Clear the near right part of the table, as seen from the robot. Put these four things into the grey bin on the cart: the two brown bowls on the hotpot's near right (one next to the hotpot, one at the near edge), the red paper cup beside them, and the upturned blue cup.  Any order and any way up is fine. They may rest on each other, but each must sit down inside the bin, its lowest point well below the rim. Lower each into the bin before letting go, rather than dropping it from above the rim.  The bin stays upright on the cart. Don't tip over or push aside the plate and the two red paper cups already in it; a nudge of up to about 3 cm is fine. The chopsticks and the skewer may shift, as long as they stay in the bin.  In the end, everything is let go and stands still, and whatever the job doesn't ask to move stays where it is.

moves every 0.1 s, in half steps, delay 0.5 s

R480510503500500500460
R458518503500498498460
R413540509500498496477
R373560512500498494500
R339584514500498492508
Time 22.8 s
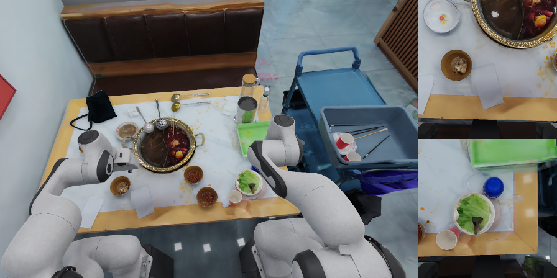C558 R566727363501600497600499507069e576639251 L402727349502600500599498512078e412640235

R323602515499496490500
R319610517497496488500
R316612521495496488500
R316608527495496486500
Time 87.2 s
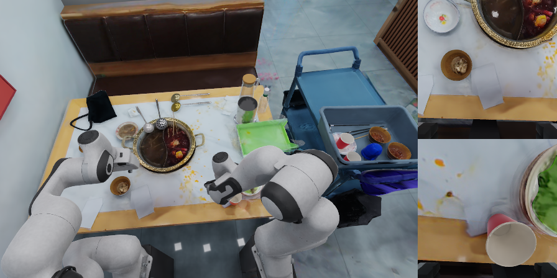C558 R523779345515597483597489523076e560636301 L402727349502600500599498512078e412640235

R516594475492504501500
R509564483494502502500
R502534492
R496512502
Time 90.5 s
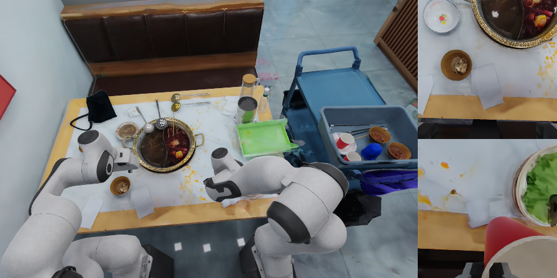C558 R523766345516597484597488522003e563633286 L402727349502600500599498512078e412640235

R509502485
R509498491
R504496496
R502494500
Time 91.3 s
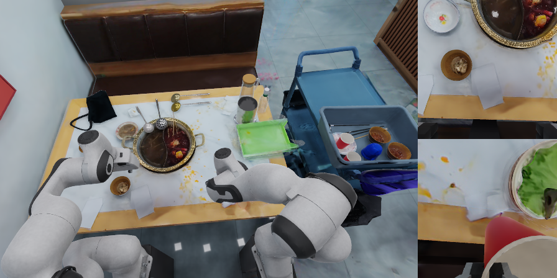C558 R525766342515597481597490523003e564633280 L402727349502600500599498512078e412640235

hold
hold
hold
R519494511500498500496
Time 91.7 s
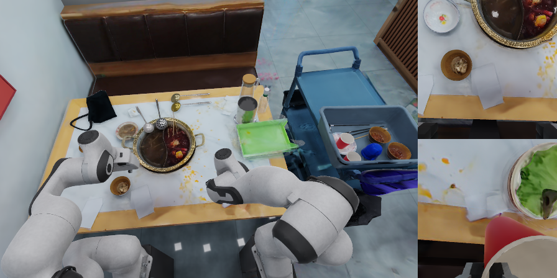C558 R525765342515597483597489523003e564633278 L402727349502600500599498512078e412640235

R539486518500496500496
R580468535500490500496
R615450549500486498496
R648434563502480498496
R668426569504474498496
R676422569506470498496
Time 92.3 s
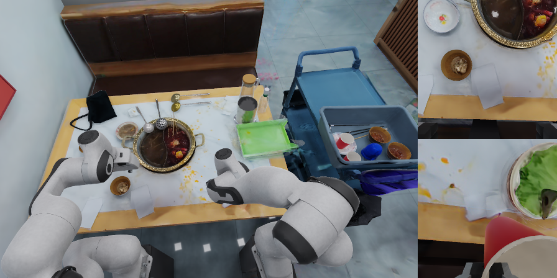C558 R527764343515597482596490525003e565633276 L402727349502600500599498512078e412640235

R676424567504466496496
R674426565504464496496
R670426569502462496496
R668424575500460496496
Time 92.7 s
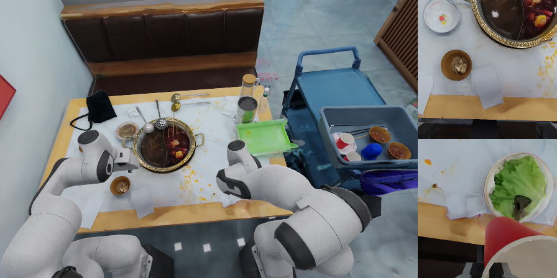C558 R545757351515597482594491533003e567634271 L402727349502600500599498512078e412640235

R669424579500458496496
R671424581498458496496
R673428581498458494496
R675434585496456494496
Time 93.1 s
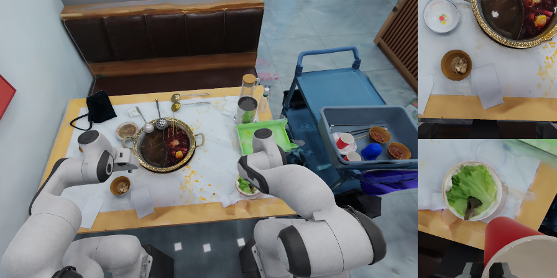C558 R571746360517598488586491550003e569635264 L402727349502600500599498512078e412640235

R679442589494456494496
R682452596492456494496
R688460600492456494496
R694468606493456492496
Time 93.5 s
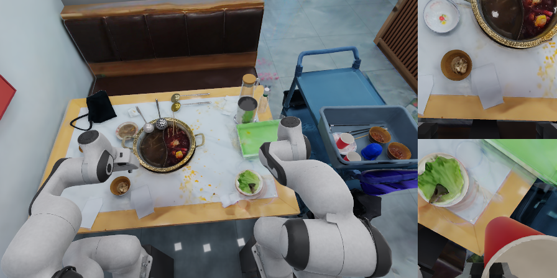C558 R599732370520598496571489570003e571635265 L402727349502600500599498512078e412640235

R698474608493456492496
R701484613493458492496
R701490615494460494496
R703502617494462494496
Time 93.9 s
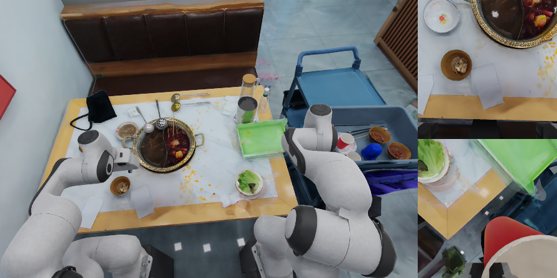C558 R620722378519598501554488583003e575634270 L402727349502600500599498512078e412640235

R705508619495464492496
R707522619495466492496
R707534621493466490496
R705552621493468490496
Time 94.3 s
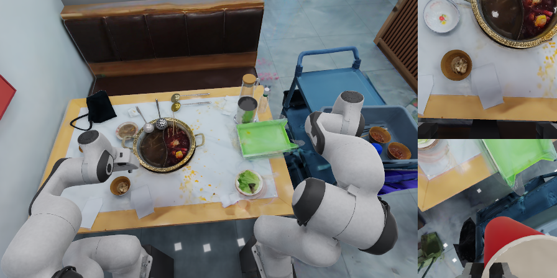C558 R646714389519598506533488594003e581634286 L402727349502600500599498512078e412640235

R703566619493472492496
R682576609492476494496
R660584602490480493496
R625578586492486496496
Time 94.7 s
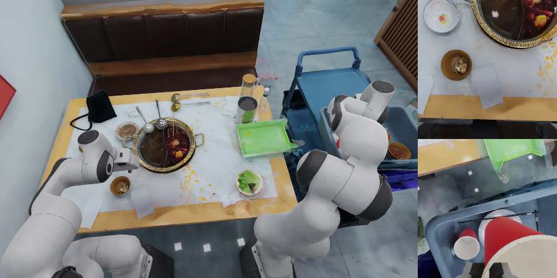C558 R676713403518598512511486598003e591640309 L402727349502600500599498512078e412640235

R596570572494490496496
R563550554494494496496
R538532536494496496496
R522522525
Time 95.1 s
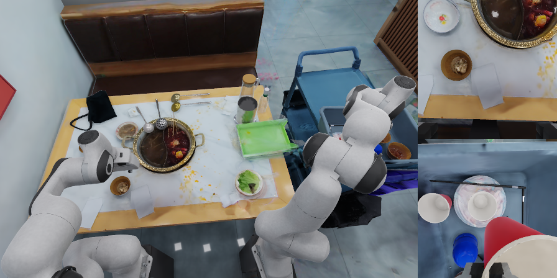C558 R700720415518597513498487599003e603652326 L402727349502600500599498512078e412640235

R515518519
R513520515
R515524513
R515524511
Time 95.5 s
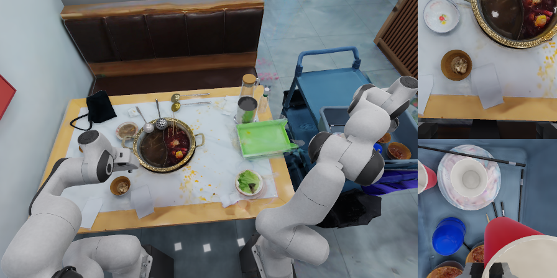C558 R708725421519597513494488599003e610661333 L402727349502600500599498512078e412640235

R513520509
R512510505
R506500502
R502492498
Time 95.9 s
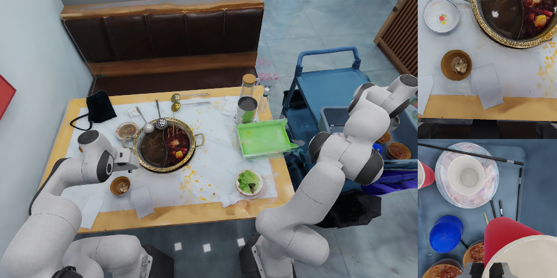C558 R708726422519597513494488599003e611664335 L402727349502600500599498512078e412640235

R498490496
R498494494
R496496494
R496498494
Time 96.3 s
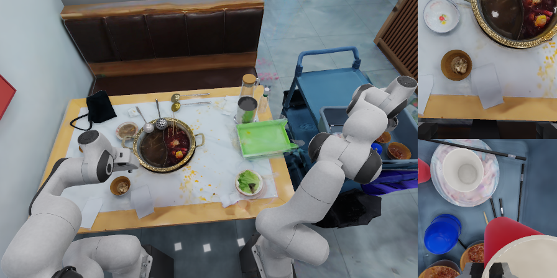C558 R710729424519597512493489599003e613666336 L402727349502600500599498512078e412640235

R496498496
R494498496
R494498496
R494498496
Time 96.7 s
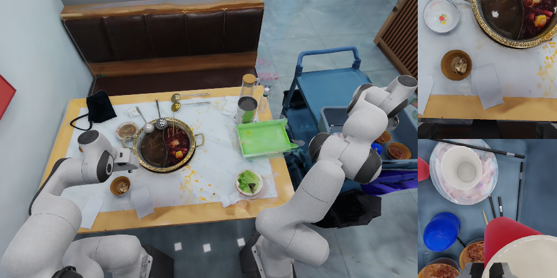C558 R710728424520597512493490599003e613667336 L402727349502600500599498512078e412640235

R494498496
R494498496
R494498498
R494500498
R494502498
R496502498
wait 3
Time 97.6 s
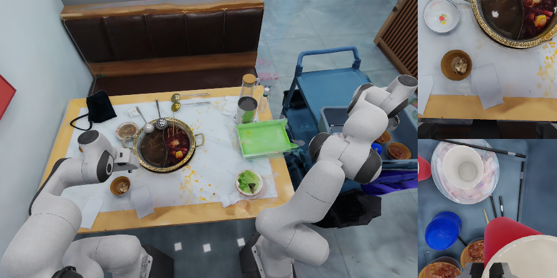C558 R710727423520597511494490599003e613666336 L402727349502600500599498512078e412640235

hold
hold
R507522508
R515544515
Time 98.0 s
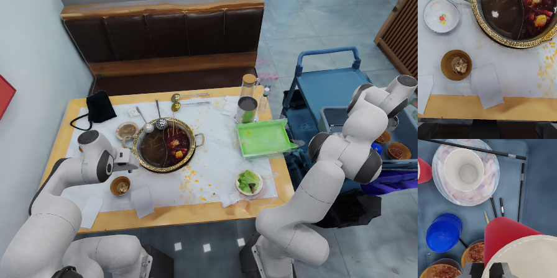C558 R709727423519597511494490599003e612666336 L402727349502600500599498512078e412640235

R521582521
R528616530
R528640532
R524652528
R521636523506500500496
R519616517508500502496
R517586515508502502496
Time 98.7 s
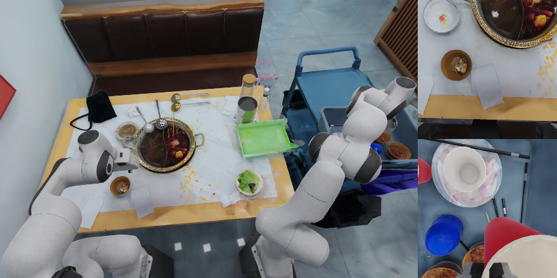C558 R710734423519598510494491599003e613669337 L402727349502600500599498512078e412640235

R515562513508502502496
R513544515510502503496
R513536515510500503496
R513528515510500503496
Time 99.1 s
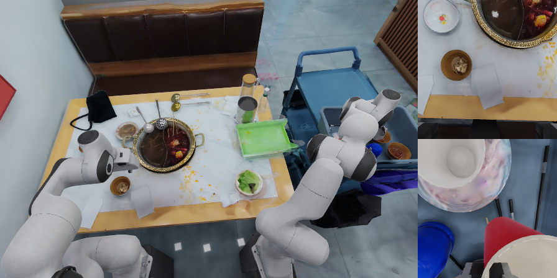C558 R711756425520598508494493600003e616676341 L402727349502600500599498512078e412640235

R513522513508500502496
R513520513508500502496
R513518513508500502496
R513518513508500502496
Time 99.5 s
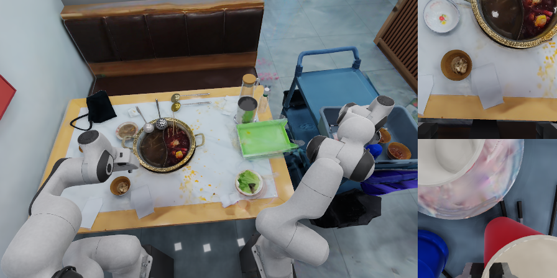C558 R711761425520598508494493600003e617680343 L402727349502600500599498512078e412640235

R513518513508500502496
R513516513508500502496
R511510513506500500496
R507506510
R503504510
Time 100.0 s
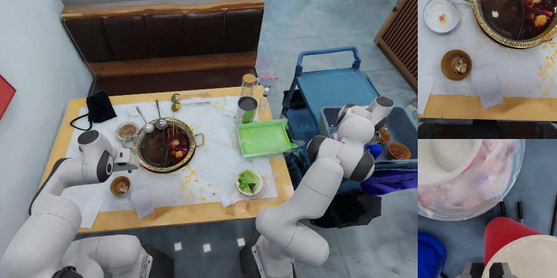C558 R711762425520598508494493600003e618680343 L402727349502600500599498512078e412640235

R500504506
R498504504
hold
hold
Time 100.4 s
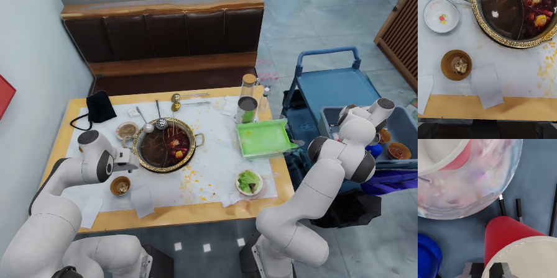C558 R713764426520597511495490599003e619681342 L402727349502600500599498512078e412640235

R498502498
hold
hold
hold
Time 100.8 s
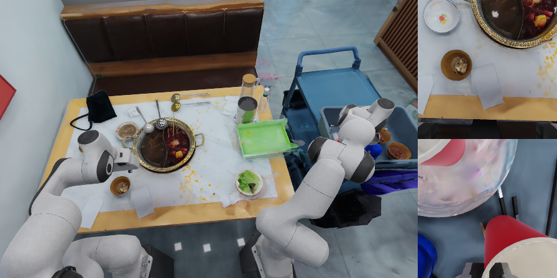C558 R713764427520597512495489599003e619683343 L402727349502600500599498512078e412640235

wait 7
R498502498500500502533
R498502498500500502533
R498500498500500502526
R500492500
R502482502
R502482502
R502482500
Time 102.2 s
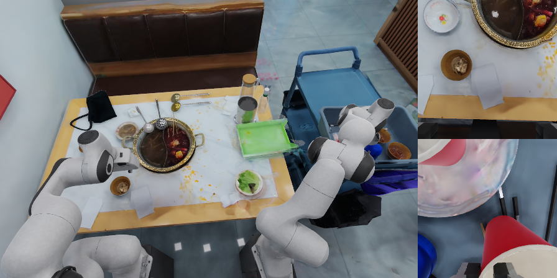C558 R713766426519597511494490599034e619683343 L402727349502600500599498512078e412640235

R498468498
R496454494
R495426492
R493406488
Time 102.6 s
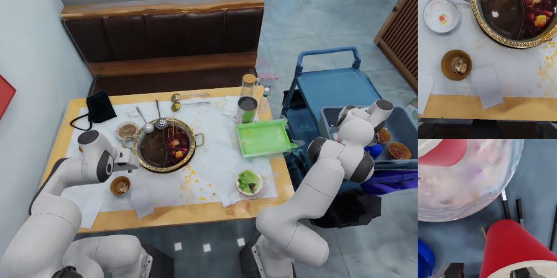C558 R713766427519597511494490599037e619683343 L402727349502600500599498512078e412640235

R487372481
R484350475
R469340458
R458342441494500498500
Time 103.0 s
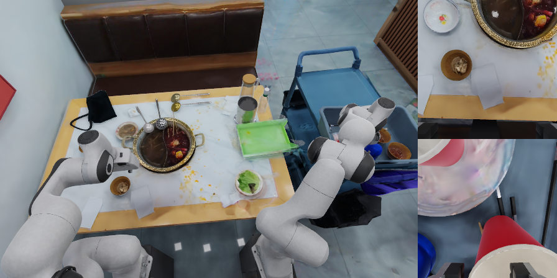C558 R713761427520597513494488599037e619681342 L402727349502600500599498512078e412640235

R446370429492502498500
R435396422492502498500
R438432428490502497500
R446456435490502497500
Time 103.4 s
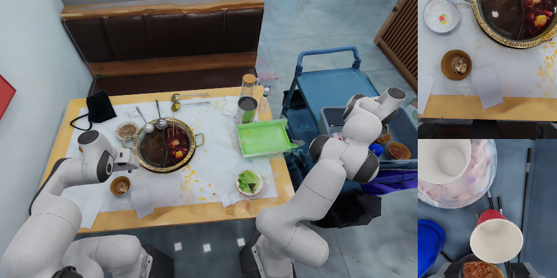C558 R712740427518597515494486599037e616672338 L402727349502600500599498512078e412640235

R461482449492504498500
R476500462492504498500
R486510473492504496500
R493512480492504496500
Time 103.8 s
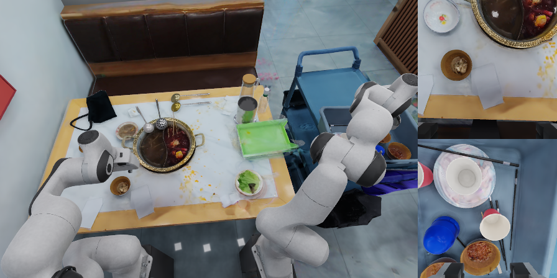C558 R706719420518597515493486599037e610660331 L402727349502600500599498512078e412640235

R495510482492504496500
R495508484494504494500
R495504486496504496500
R495500492
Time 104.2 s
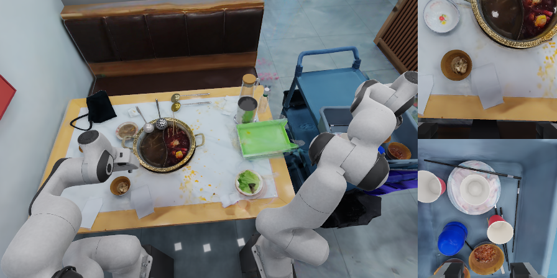C558 R702715416517597515493486599037e606654327 L402727349502600500599498512078e412640235

R496498496
hold
hold
hold
